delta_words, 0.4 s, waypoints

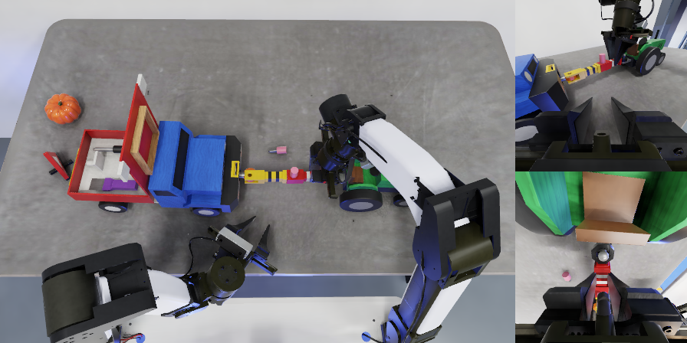R 131 773 333, -27 96 -3, 2 -2 -100, 18. L 8 783 218, 50 34 80, 84 5 -54, 34. Camera 835, 1 91 41, 100 -1 0

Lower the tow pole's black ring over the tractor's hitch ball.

R away 1 cw 1 close 18 L tipaway 0 close 1
